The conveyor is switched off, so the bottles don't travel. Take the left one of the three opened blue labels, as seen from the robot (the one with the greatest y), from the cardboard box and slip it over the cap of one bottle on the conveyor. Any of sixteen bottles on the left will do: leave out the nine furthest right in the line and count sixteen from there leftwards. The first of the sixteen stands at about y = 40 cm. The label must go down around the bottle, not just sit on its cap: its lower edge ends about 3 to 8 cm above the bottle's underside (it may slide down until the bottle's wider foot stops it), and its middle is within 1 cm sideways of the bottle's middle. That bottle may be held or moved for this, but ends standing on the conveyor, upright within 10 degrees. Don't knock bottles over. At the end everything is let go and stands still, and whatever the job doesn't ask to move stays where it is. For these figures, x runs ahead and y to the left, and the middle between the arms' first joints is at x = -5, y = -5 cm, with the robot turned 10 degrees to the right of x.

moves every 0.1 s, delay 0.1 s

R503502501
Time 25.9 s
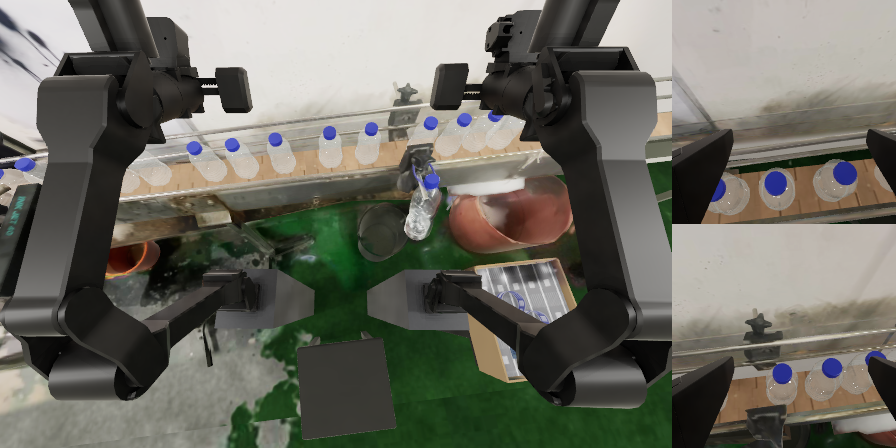C572 R562589345503561579600498498085 L443589345498563578600502500087

R510506502499503500500
R520512504498506500500
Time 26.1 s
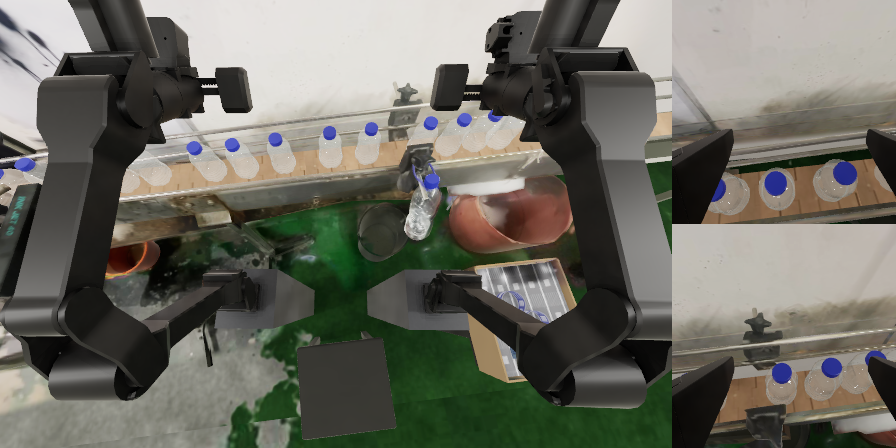C572 R563590345503561579600498497085 L443589345498563578600502500086

R531520504498509500500
R542526503498513500500
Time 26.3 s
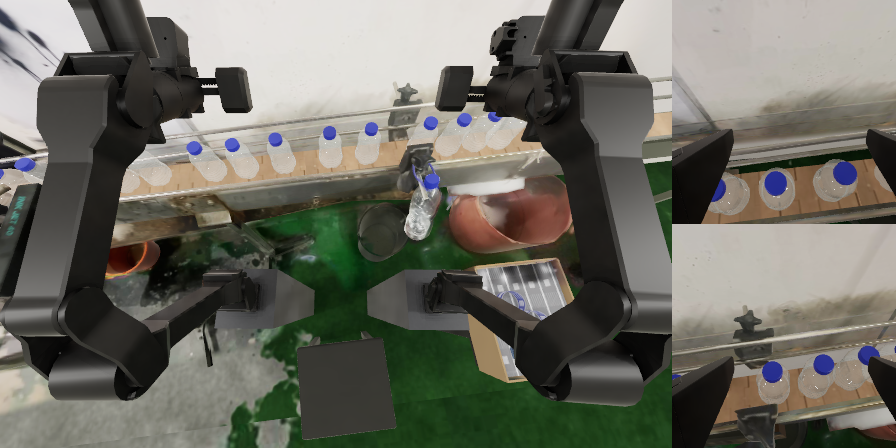C572 R567592345507562578600498493085 L443589345498563578600502500086

R551533500496515500500
R559536495496517501500
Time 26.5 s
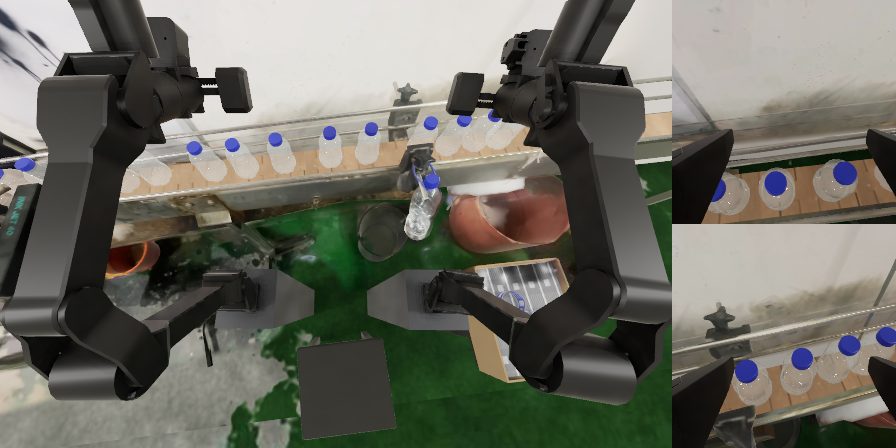C572 R576598346514564576599498483085 L443589345498563578600502500086

R566542488496519501500
R570546479496521501500
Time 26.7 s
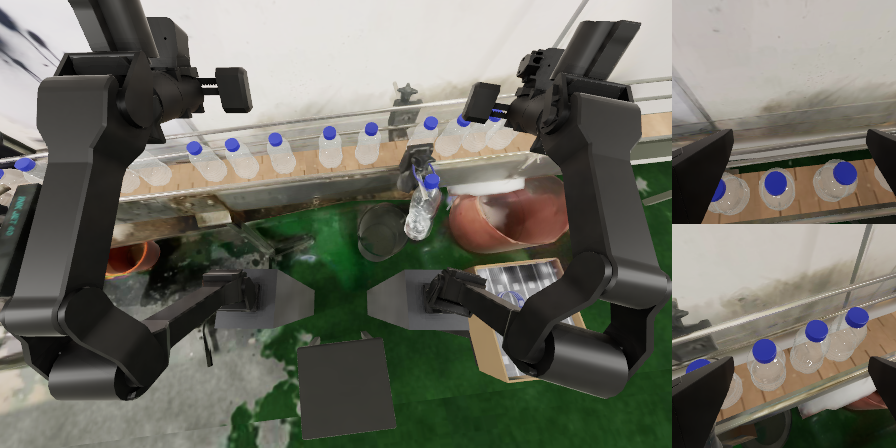C572 R589606344523566571596498471085 L443589345498563578600502500086

R571550468495522502500
R570552457495523503500
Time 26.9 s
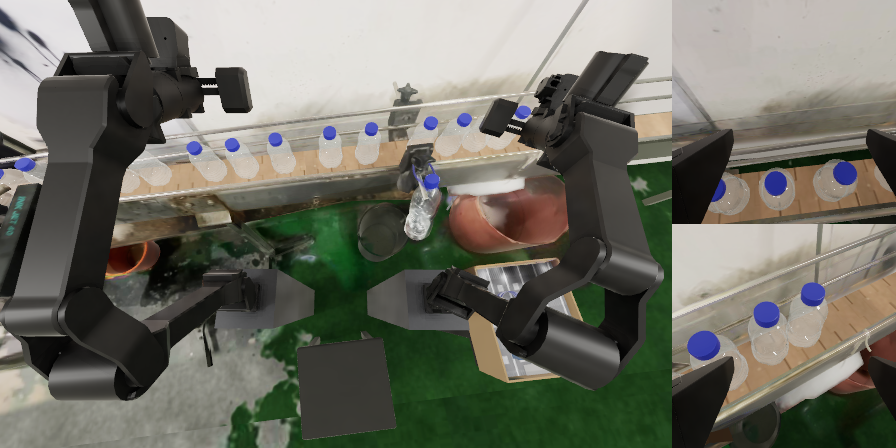C572 R603616339533569565590498457085 L443589345498563578600502500086

R566553447495524503500
R559554437496525503500
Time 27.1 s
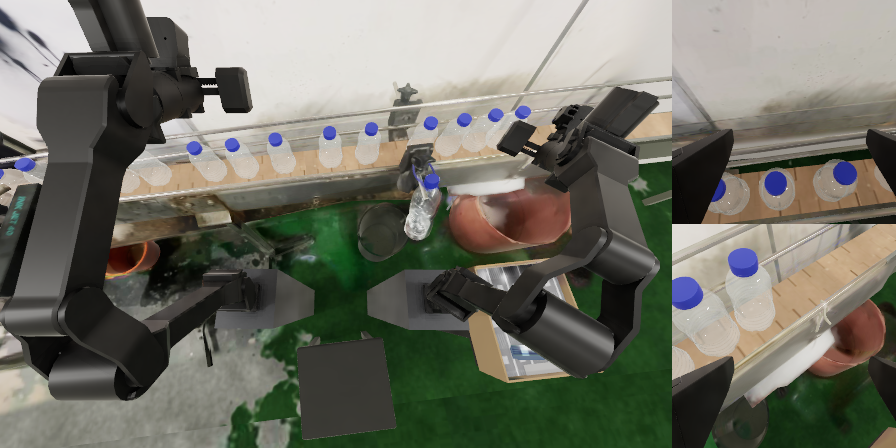C572 R617627329541572556582498443085 L443589345498563578600502500086

R550554428496525504500
R540553422496525505500
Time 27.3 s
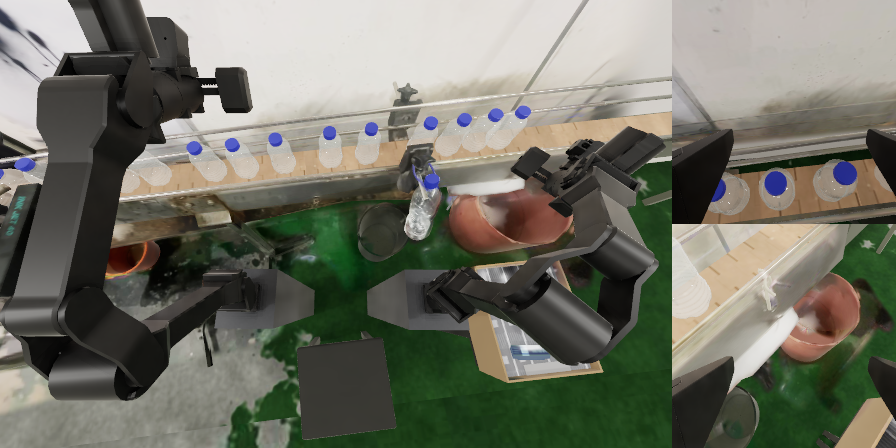C572 R628637315549574546570498429085 L443589345498563578600502500086

R528551419497525505500
R516548419497525505500
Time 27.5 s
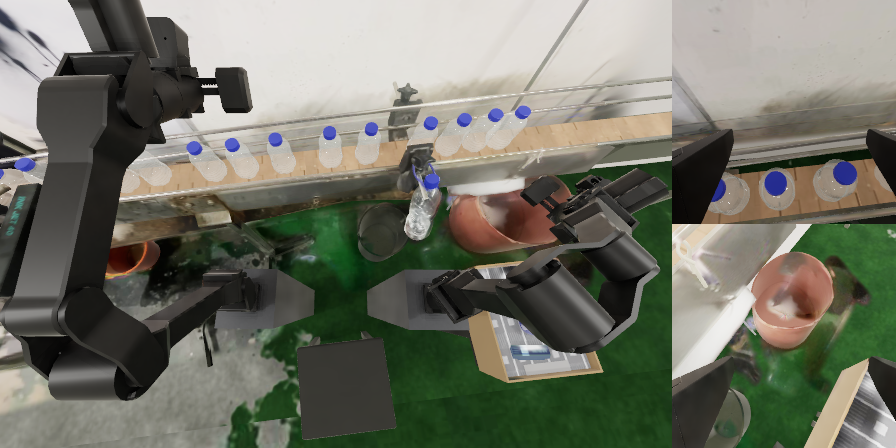C572 R635648299553577535557498418085 L443589345498563578600502500086

R504544422498524505500
R494540427499522505500
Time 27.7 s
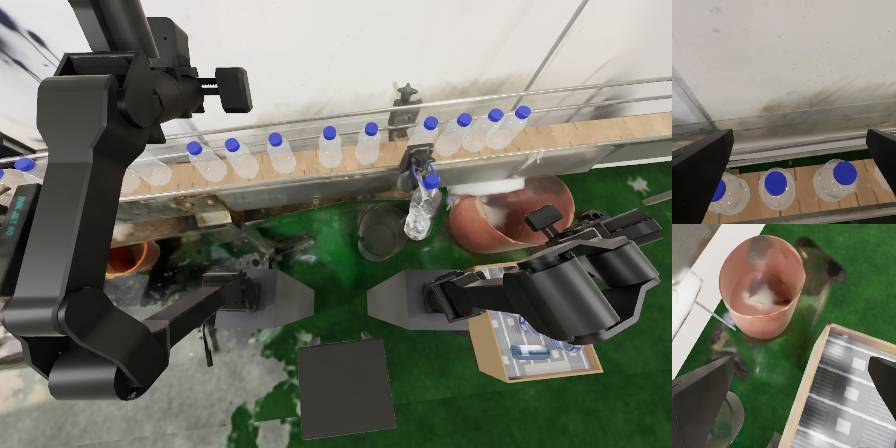C572 R637657283555580524542499409085 L443589345498563578600502500086

R486536433499521505500
R481531442499520505500
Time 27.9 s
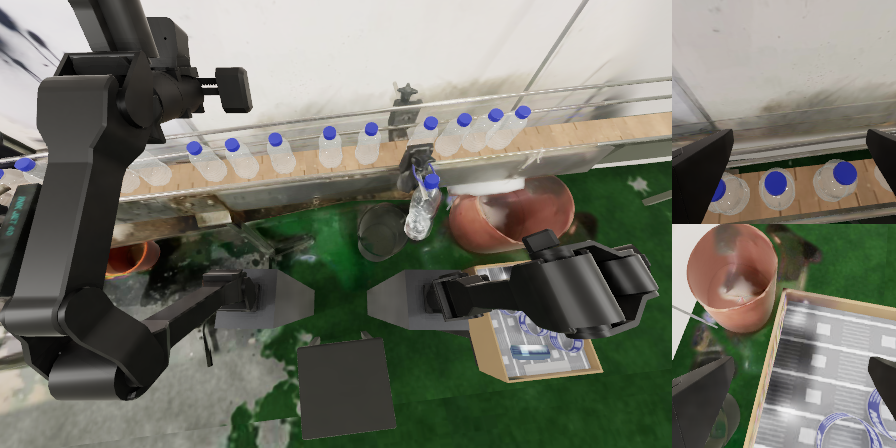C572 R634665269555582515527499404085 L443589345498563578600502500086

R478526450500518504500
R477521459500516503500
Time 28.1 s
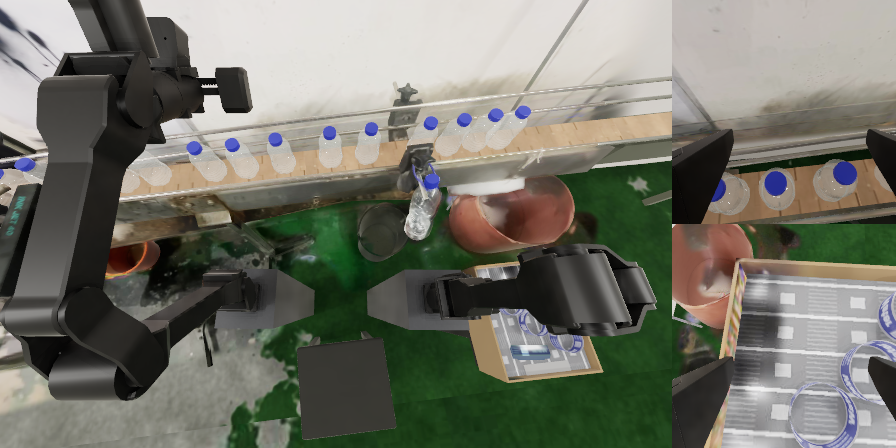C572 R630671258554584507514499401085 L443589345498563578600502500086

R477517467500514503500
R481513476501510502500
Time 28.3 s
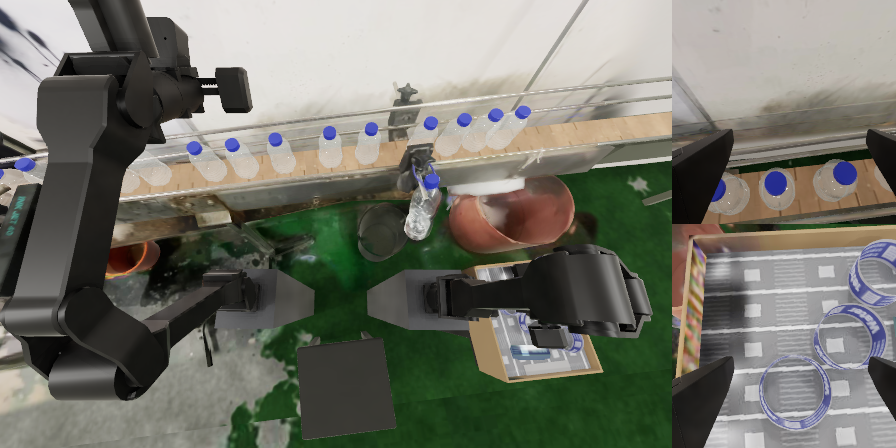C572 R625675250553585501503500400085 L443589345498563578600502500086

R485509483501508502500
R492505491500504501500
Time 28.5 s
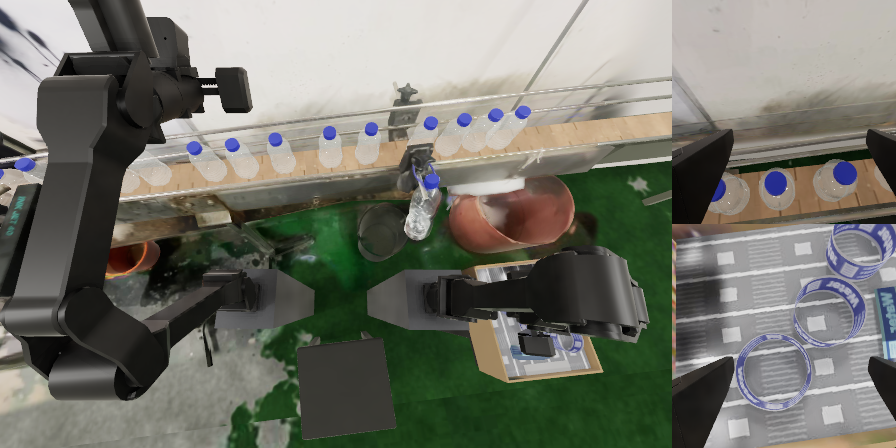C572 R621677246551586498496500400085 L443589345498563578600502500086

R497502497
hold
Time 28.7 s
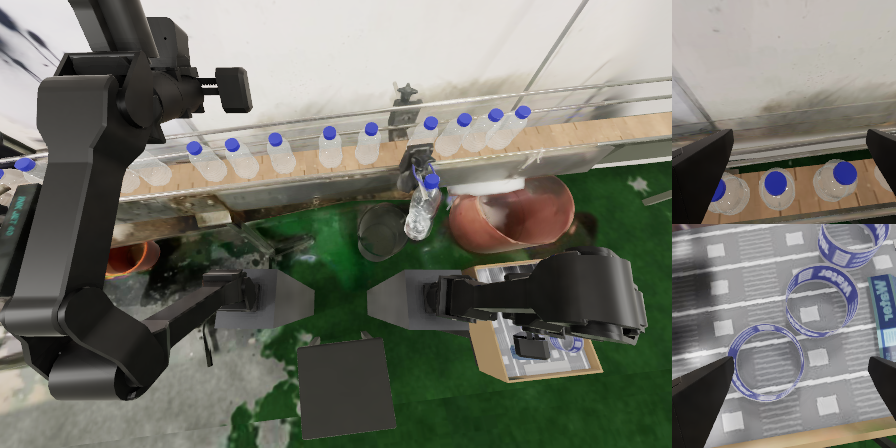C572 R620678245551586498494501400085 L443589345498563578600502500086

hold
hold
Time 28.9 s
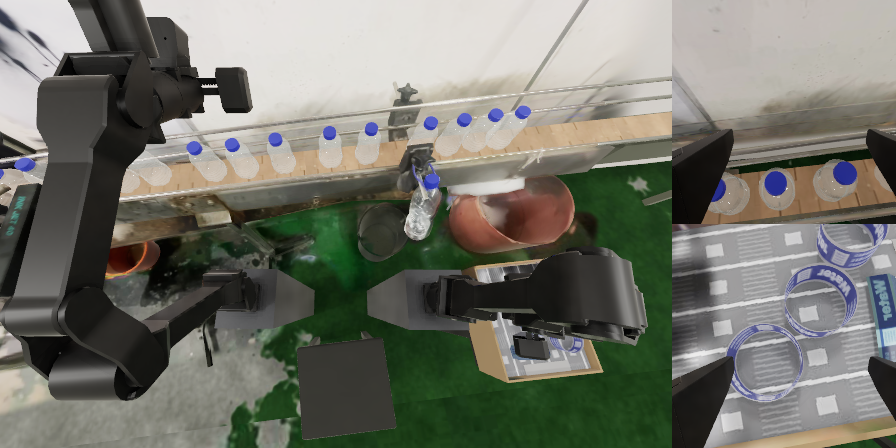C572 R620678245551586497494501400085 L443589345498563578600502500086

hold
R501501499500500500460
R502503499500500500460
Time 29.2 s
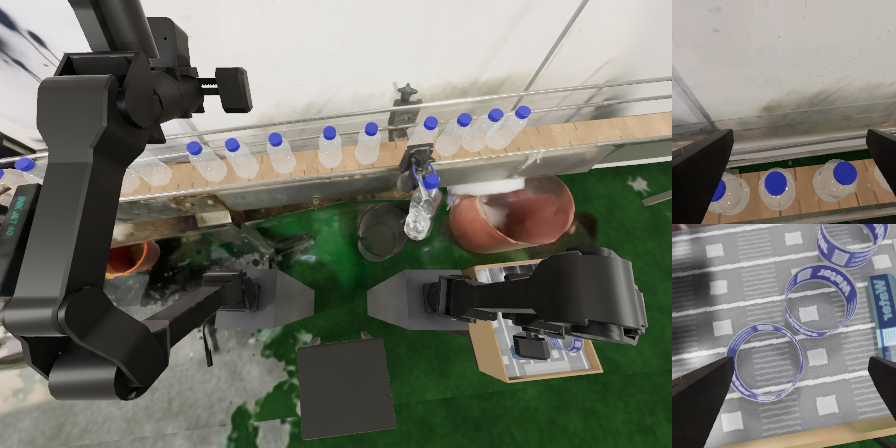C572 R620678245551586497494501400078 L443589345498563578600502500086

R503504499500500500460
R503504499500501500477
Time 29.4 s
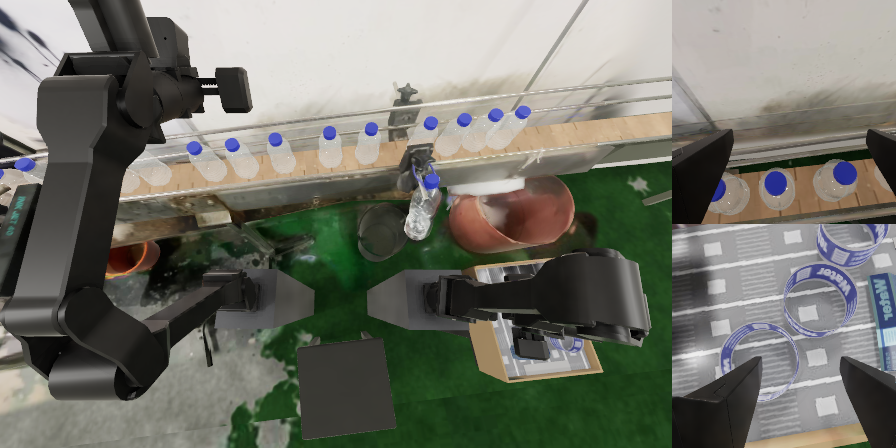C572 R620679244550586497494501400039 L443589345498563578600502500086

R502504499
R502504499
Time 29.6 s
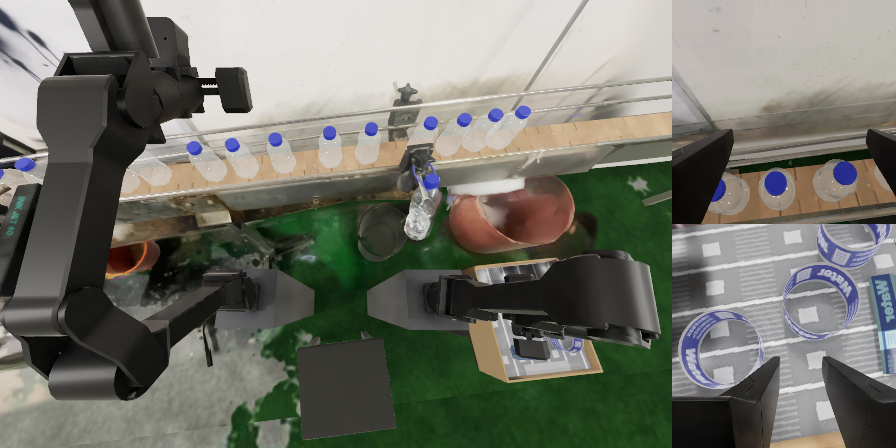C572 R621680244550586497494500400027 L443589345498563578600502500086

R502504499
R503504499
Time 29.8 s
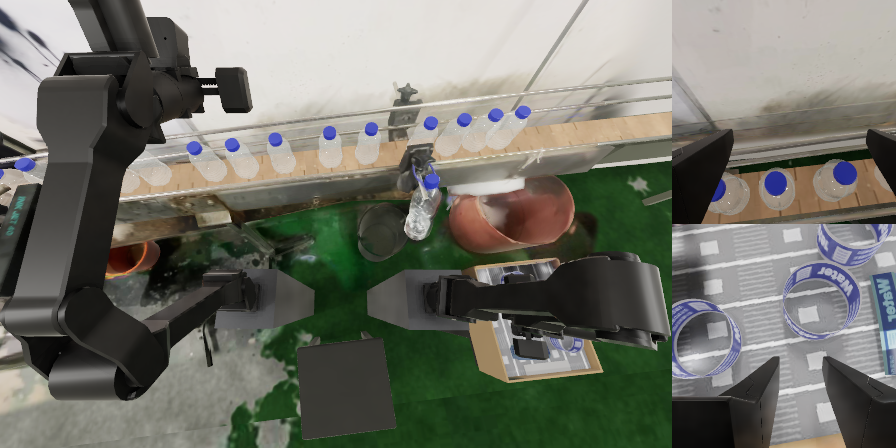C572 R621680244550586497494500400027 L443589345498563578600502500086

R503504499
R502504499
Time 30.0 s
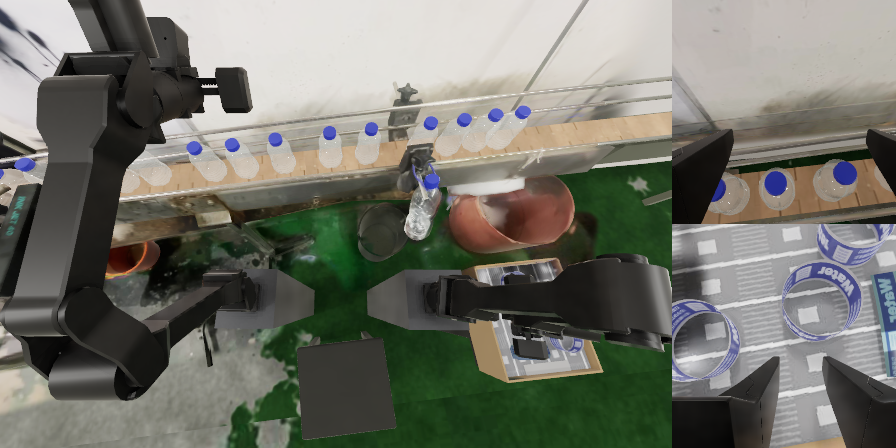C572 R621681244550586497493500400027 L443589345498563578600502500086

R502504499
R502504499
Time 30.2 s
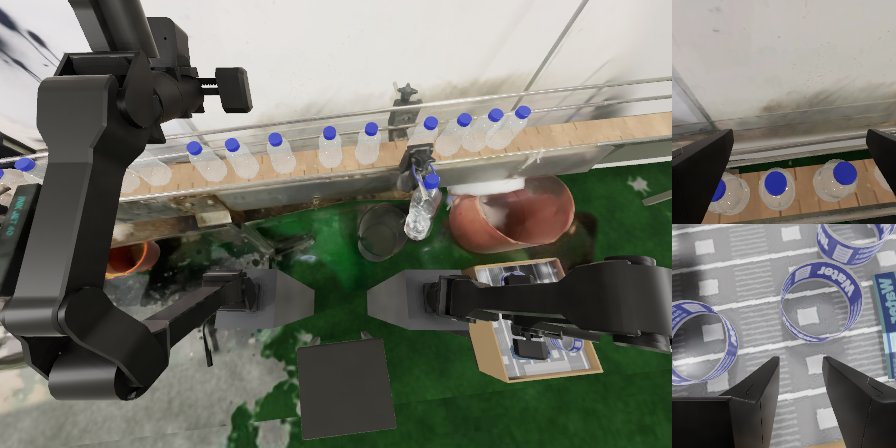C572 R622682244550586497493500400027 L443589345498563578600502500086

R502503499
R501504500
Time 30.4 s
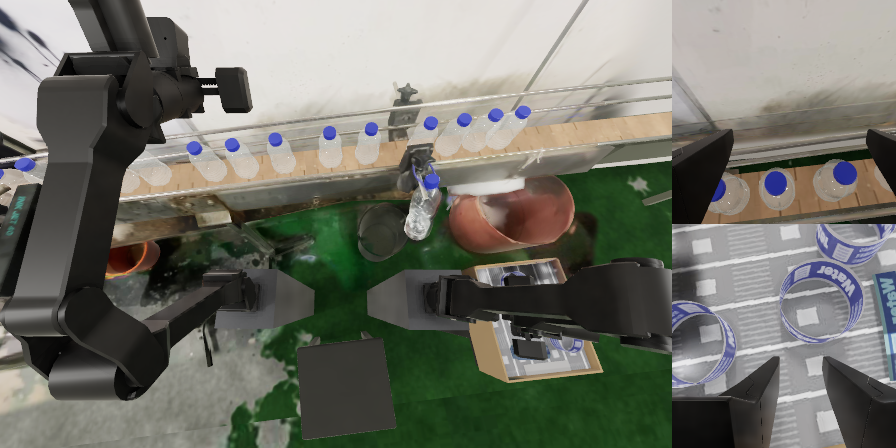C572 R622683244550586497493500400027 L443589345498563578600502500086

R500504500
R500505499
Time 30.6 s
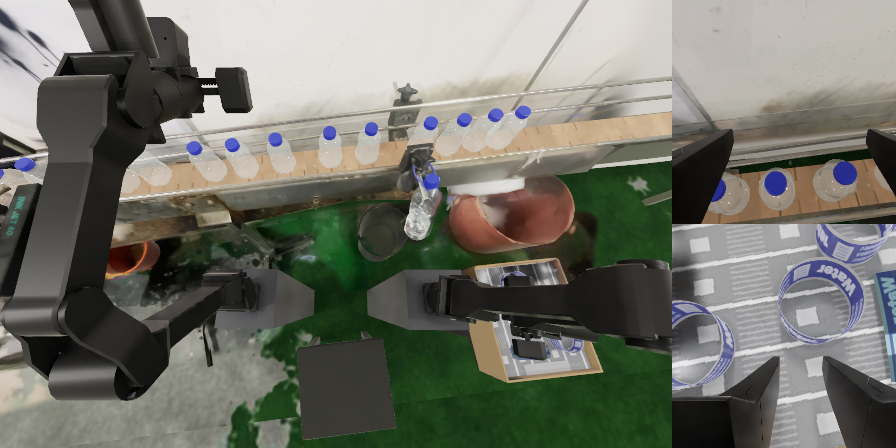C572 R622683244550586497493500400027 L443589345498563578600502500086

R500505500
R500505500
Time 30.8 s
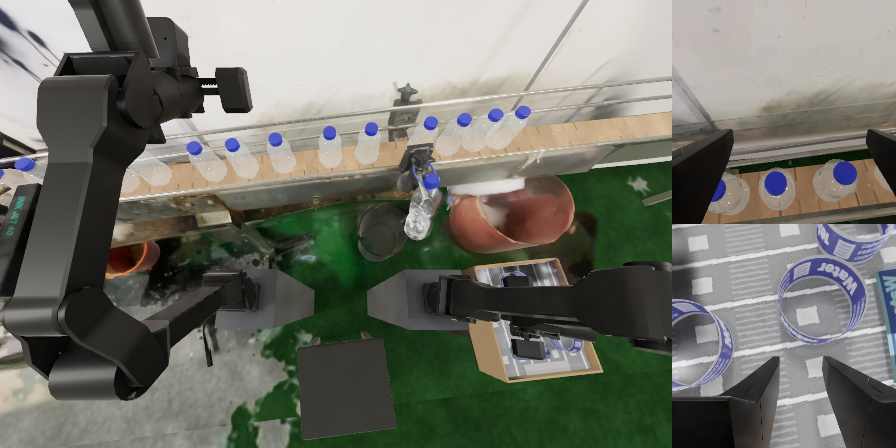C572 R622684244550586497493500400027 L443589345498563578600502500086

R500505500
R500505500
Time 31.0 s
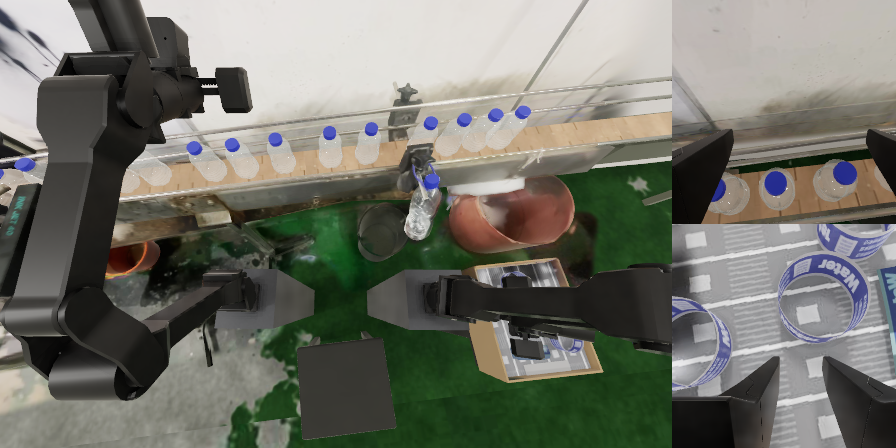C572 R622685244550586497493500400027 L443589345498563578600502500086

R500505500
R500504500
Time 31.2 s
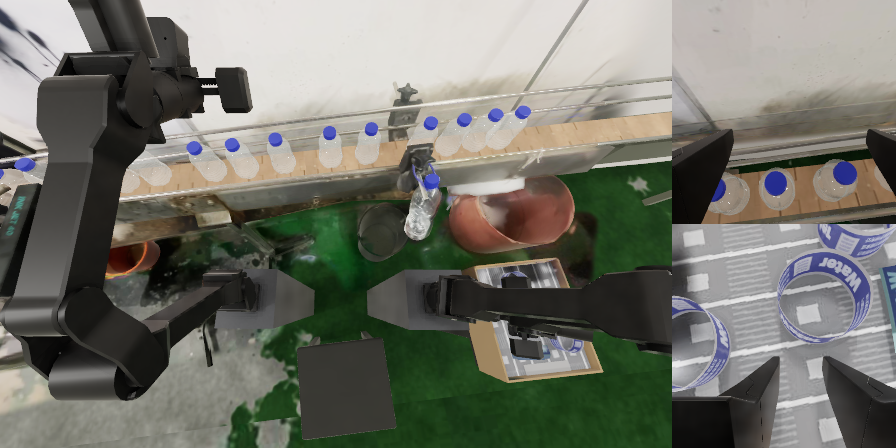C572 R622686243550586497493500400027 L443589345498563578600502500086

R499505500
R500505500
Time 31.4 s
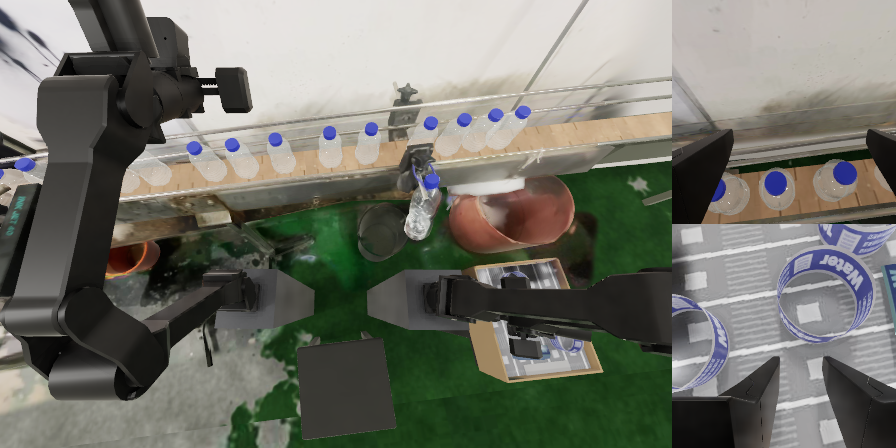C572 R622687243550586497493500400027 L443589345498563578600502500086

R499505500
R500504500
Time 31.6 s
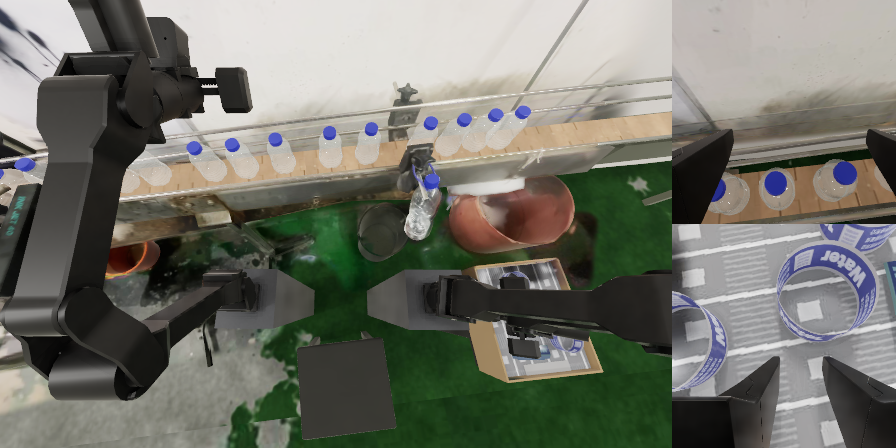C572 R622688243550586497493500400027 L443589345498563578600502500086

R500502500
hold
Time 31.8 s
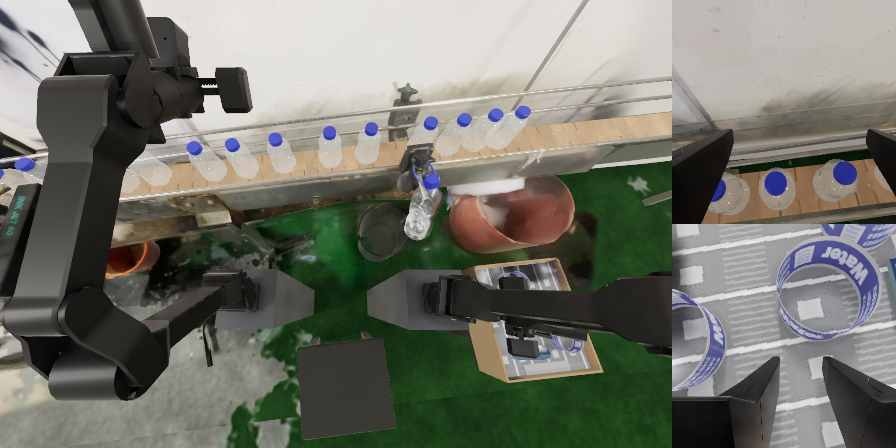C572 R622689244550586497493500400027 L443589345498563578600502500086

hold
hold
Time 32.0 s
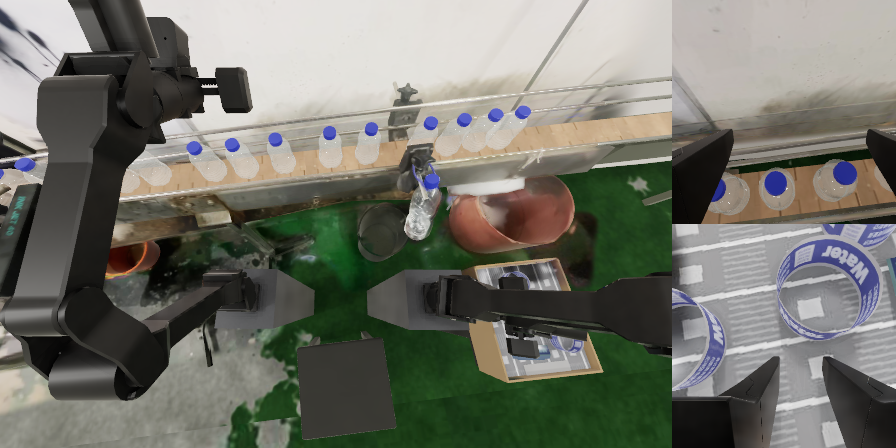C572 R622689244550586497493500400027 L443589345498563578600502500086

R500493502
R501485503
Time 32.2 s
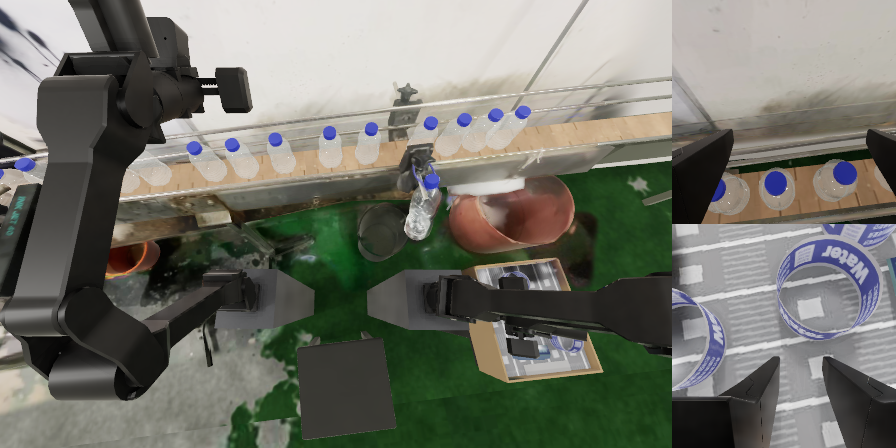C572 R622688244551586497493500400027 L443589345498563578600502500086

R504480510
R507477516
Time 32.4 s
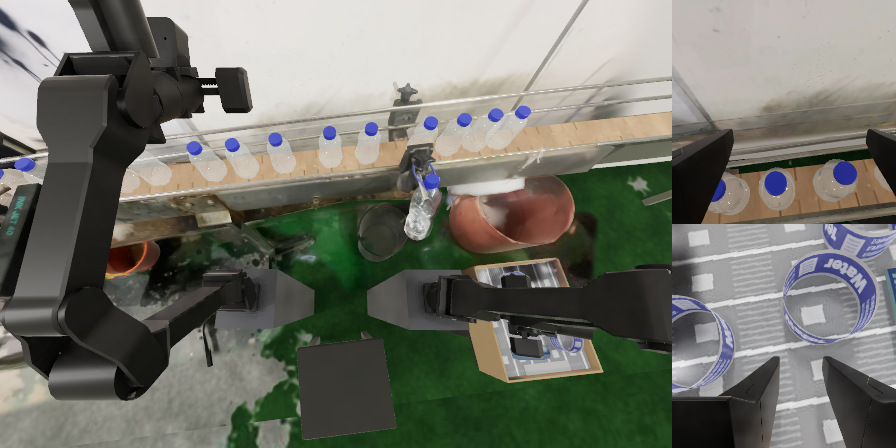C572 R623685245550586497494500400027 L443589345498563578600502500086

R508484515
R505492511
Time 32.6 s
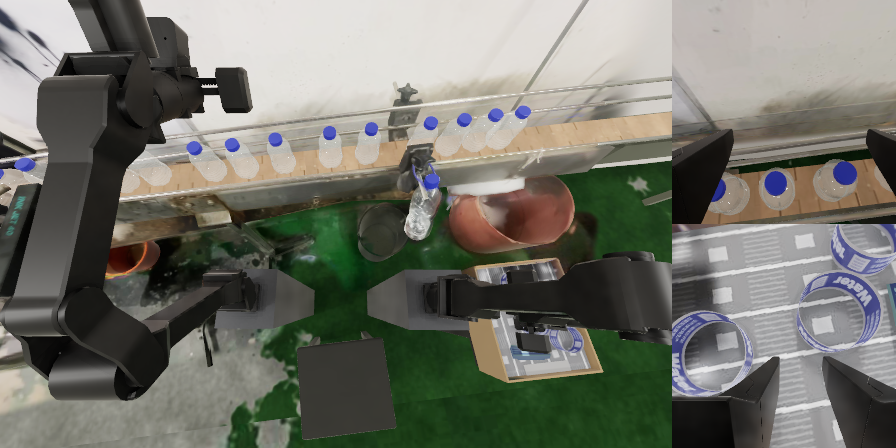C572 R624681248550586497494500400027 L443589345498563578600502500086

R505496507
R504496507
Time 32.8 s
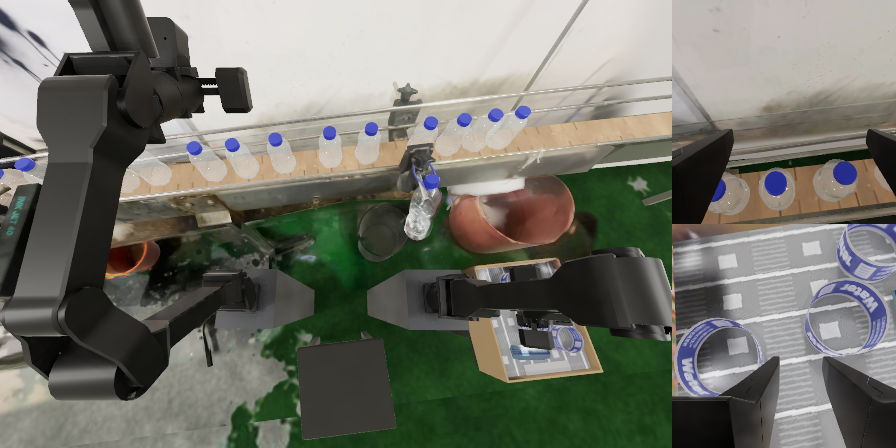C572 R625680250550586497494500400027 L443589345498563578600502500086

R503497507
R503497505
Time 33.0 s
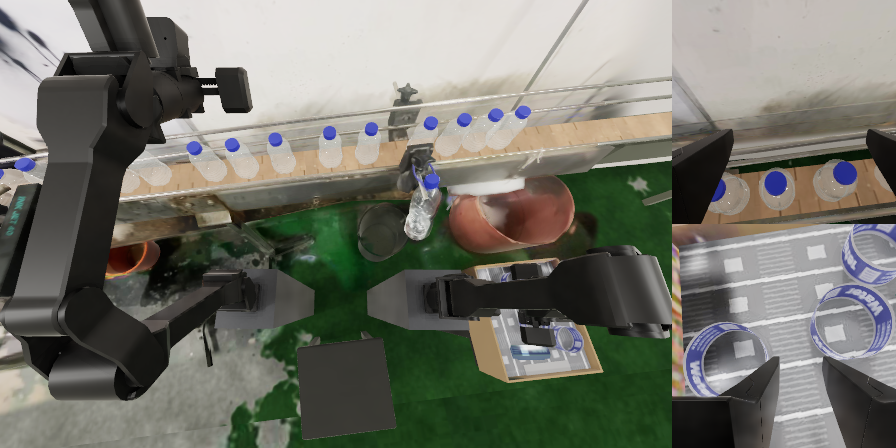C572 R626679251550586497494500400027 L443589345498563578600502500086

R503498505
R502498505
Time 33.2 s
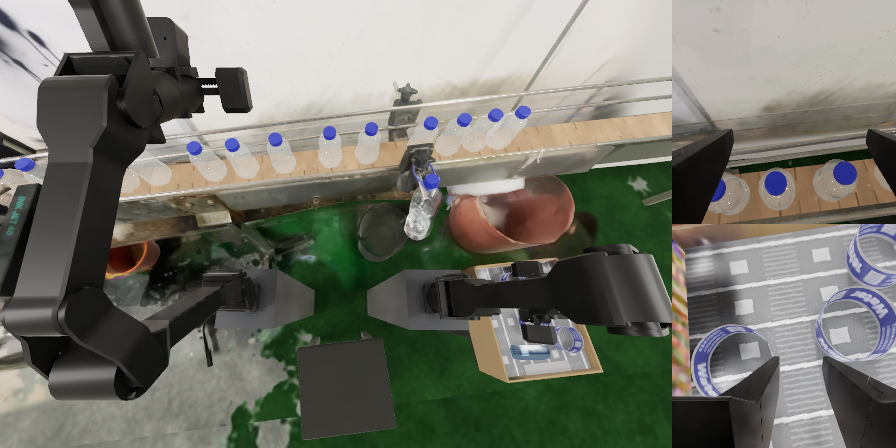C572 R627679252550586497494500400027 L443589345498563578600502500086

R502498504
R502498503
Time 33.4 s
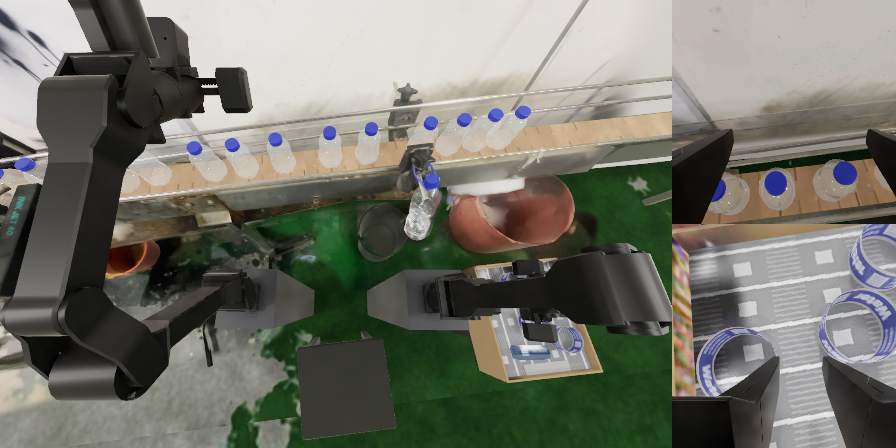C572 R627678253550586497494500400027 L443589345498563578600502500086

R502499502
R502498503
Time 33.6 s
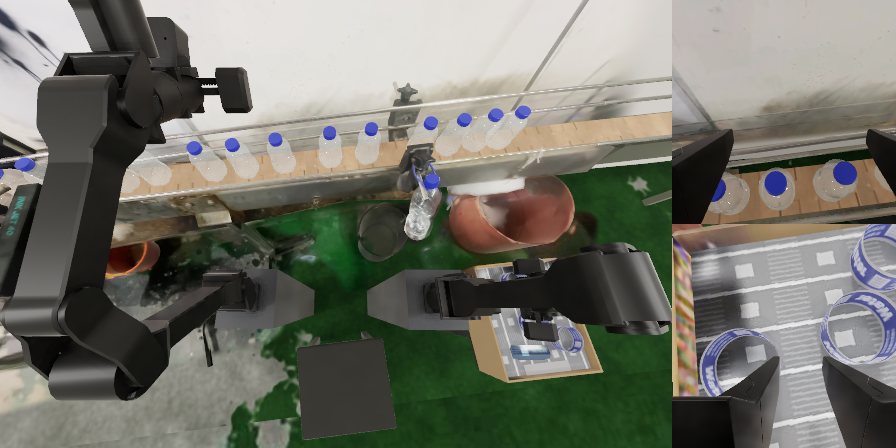C572 R627678254550586497494500400027 L443589345498563578600502500086

R502498503
R502498504
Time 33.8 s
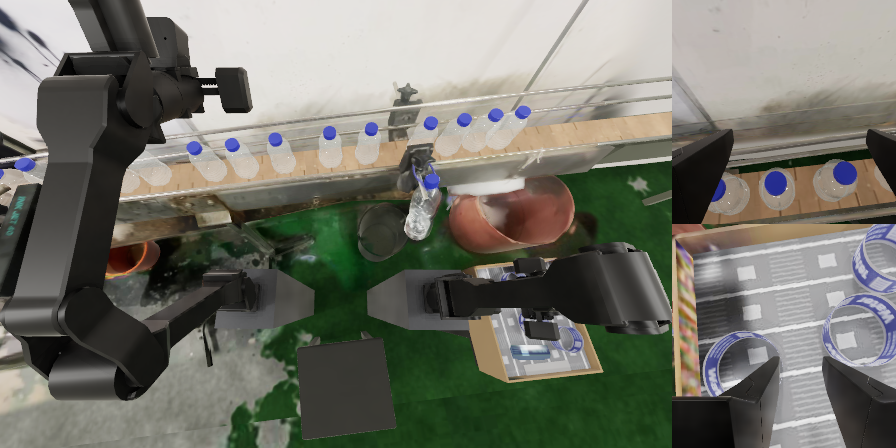C572 R628678254550586497494500400027 L443589345498563578600502500086

R502498504
R502498504
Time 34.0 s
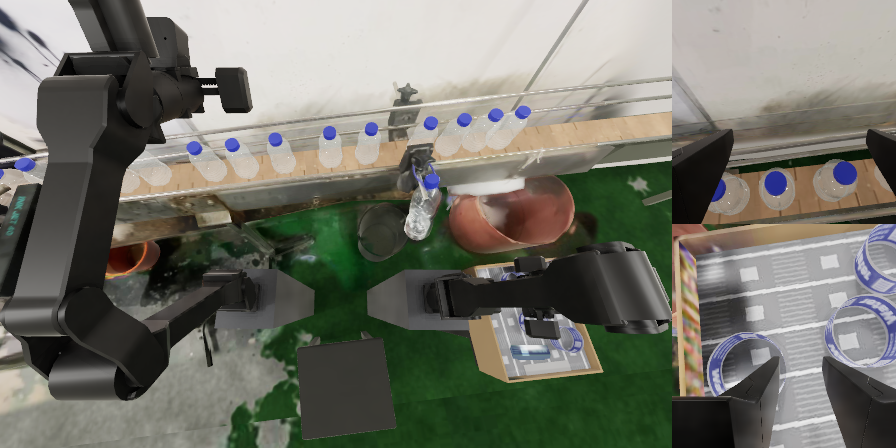C572 R628677255550586497494500400027 L443589345498563578600502500086

R502498504
R502498504
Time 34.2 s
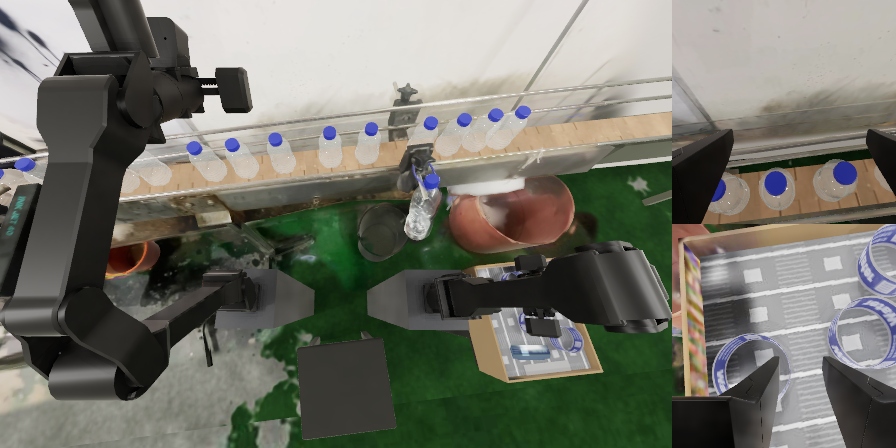C572 R628677256550586497494500400027 L443589345498563578600502500086

R502498504
R502499502
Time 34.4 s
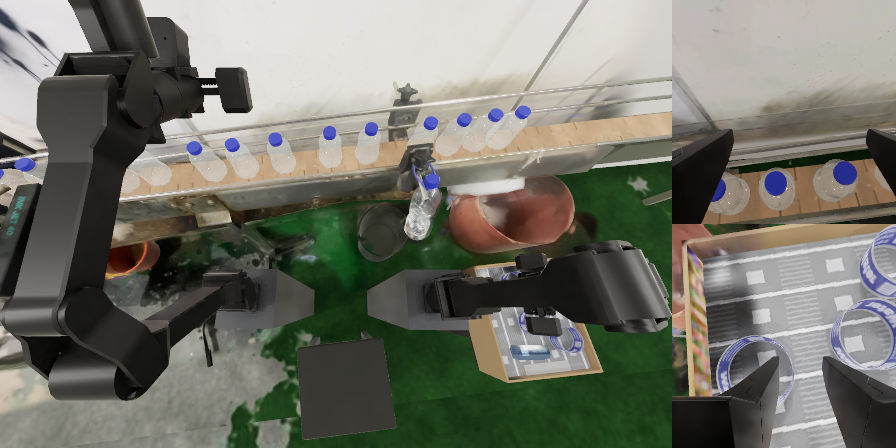C572 R629677256550586496494500400027 L443589345498563578600502500086

hold
hold
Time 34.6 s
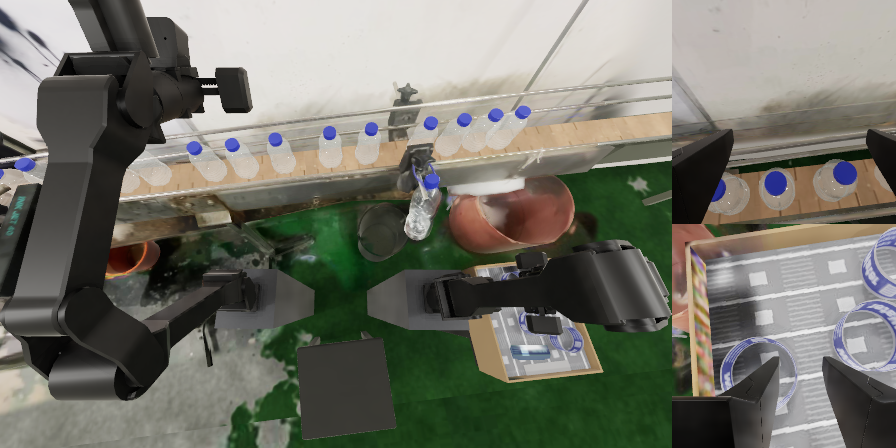C572 R629677257550586496494500400027 L443589345498563578600502500086

hold
hold
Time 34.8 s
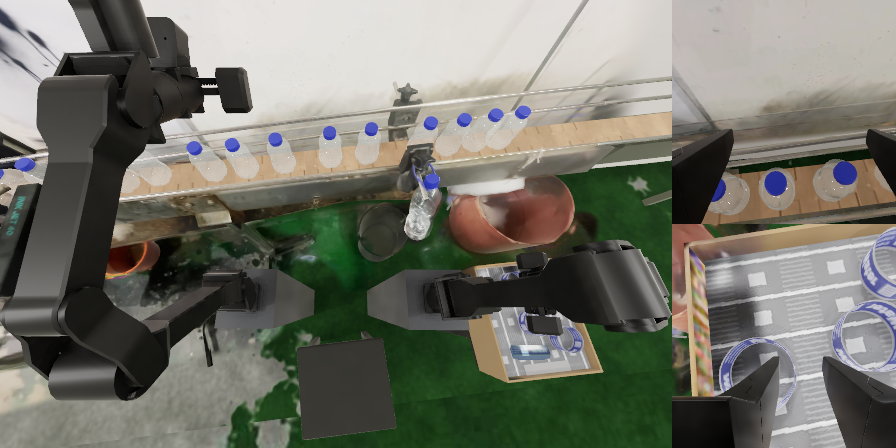C572 R629677257550586496493500400027 L443589345498563578600502500086

R500502500
R500504501
R500505500
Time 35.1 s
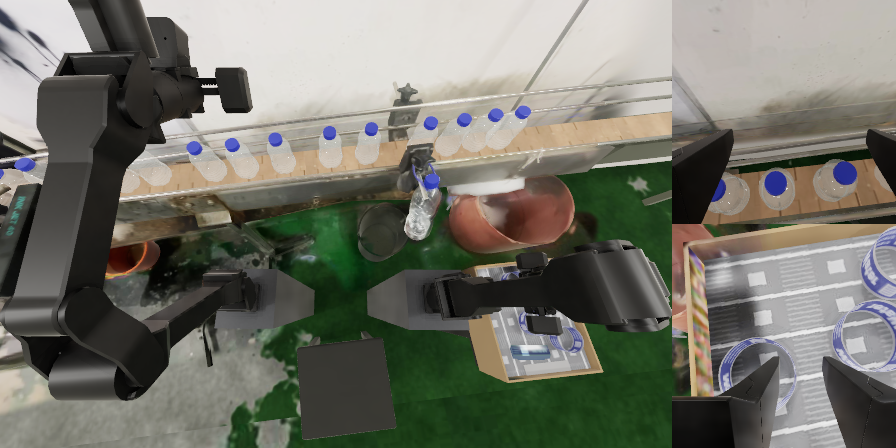C572 R629677257550586496493500400027 L443589345498563578600502500086

R499505500
R499505500
